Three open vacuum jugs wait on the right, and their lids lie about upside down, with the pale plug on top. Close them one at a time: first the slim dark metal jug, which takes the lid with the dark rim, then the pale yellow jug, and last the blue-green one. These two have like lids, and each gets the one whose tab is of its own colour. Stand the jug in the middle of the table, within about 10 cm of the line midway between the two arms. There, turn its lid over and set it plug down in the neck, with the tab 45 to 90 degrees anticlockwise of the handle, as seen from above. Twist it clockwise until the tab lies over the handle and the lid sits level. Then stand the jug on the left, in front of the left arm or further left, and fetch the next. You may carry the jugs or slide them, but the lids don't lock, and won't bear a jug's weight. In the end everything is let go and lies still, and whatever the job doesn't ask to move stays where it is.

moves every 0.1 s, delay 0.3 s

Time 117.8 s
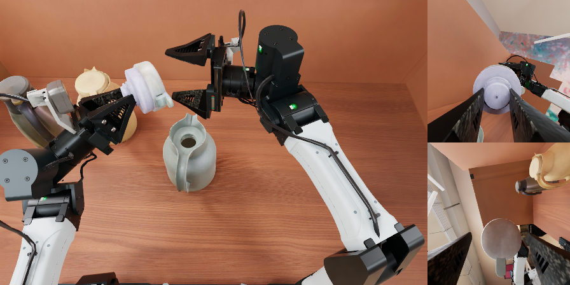C560 R480595340401505515502598482093 L464594329571469563551462423036

R490501493500498500500
R485502489500497501500
R482502487500496501500
R481503485500495500500
R485505489499496500500
R489505492499497500500
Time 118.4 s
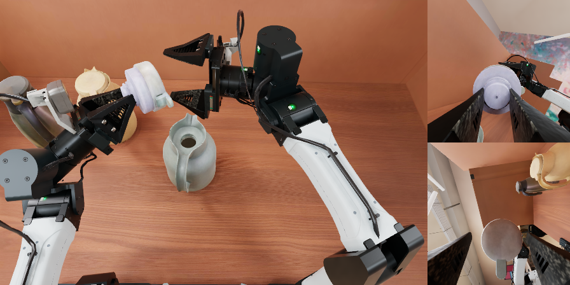C560 R477594339401504515502599483093 L464594329571469563551462423036

R492504495
R494504495
R494504496
R494504496
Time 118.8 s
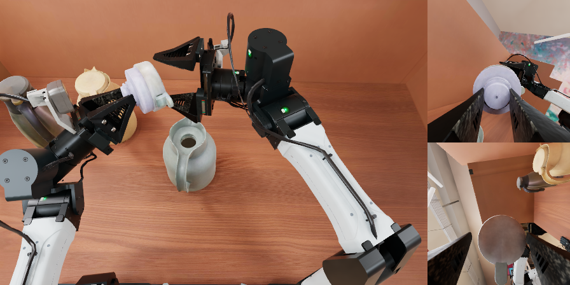C560 R475594337401504512502599483093 L464594329571469563551462423036

R495504496
R494504496
R496504497
R497505498
R499506500
R499505500
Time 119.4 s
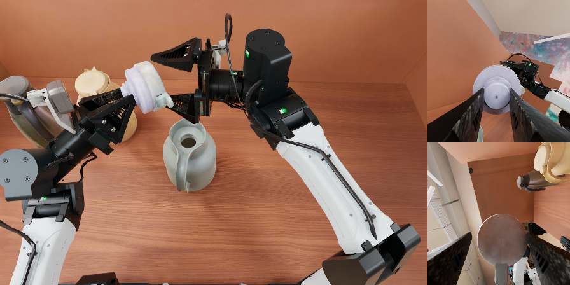C560 R474594336401504511502599484093 L464594329571469563551462423036

R500503500
hold
hold
hold
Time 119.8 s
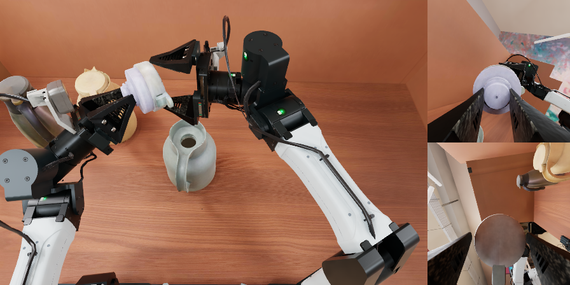C560 R473595336401504511502598483093 L464594329571469563551462423036

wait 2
R500500500500500500461
R500499500500500500461
R500500499500500500475
R500500499500500500475
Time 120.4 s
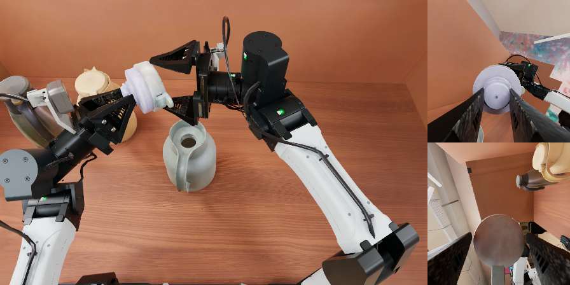C560 R473595336401504511502598483080 L464594329571469563551461423036

R500500499500500500475
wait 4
L499500499500500500529
L499500499500500500529
R501498500 L493504494500500500520
R502495500 L487508491
